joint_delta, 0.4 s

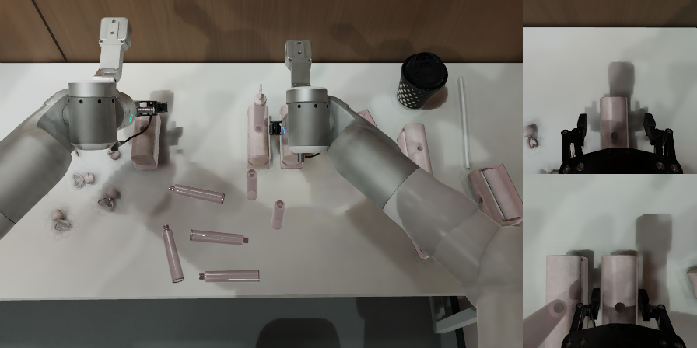R joints 73 14 -81 -58 123 38 -60, 620 -66 54, 45 1 -89, 2 -100 0, 46. L joints -72 37 77 -76 -117 40 52, 632 218 108, 57 1 -82, 2 -100 0, 68. Camera 146 3 872, 42 -1 -91, 1 -100 2

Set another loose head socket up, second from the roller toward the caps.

R495506498493497493507514 L500500500500500500500502
